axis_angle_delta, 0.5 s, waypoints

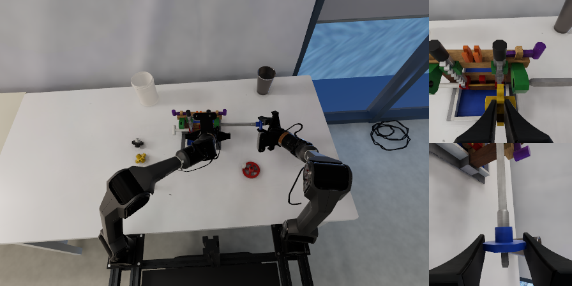R 423 -237 137, 79 45 -42, 49 -3 87, 46. L 391 -23 158, 71 -4 -70, -6 -100 -1, 9. Camera -124 -39 979, 49 0 -87, -5 -100 -3

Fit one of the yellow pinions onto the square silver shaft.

right position: 0.0 0.0 0.0; rotation: -0.67 0.74 0.08 0.2; gripper: 0.0
left position: 0.5 0.2 -0.1; rotation: 0.84 -0.33 0.43 0.9; gripper: 0.0
